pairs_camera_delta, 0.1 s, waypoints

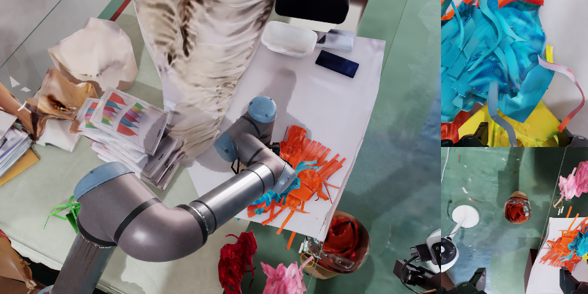R 406 243 812, 17 0 99, -95 -27 16, 88. L 113 44 1368, 1 47 88, -100 -1 1, 81. Camera 1255, 0 -47 -88

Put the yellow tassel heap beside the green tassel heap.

L: position x=-1 y=+2 z=+3 rotation rx=-0.1 ry=+0.1 rz=+0.3 grip=-34
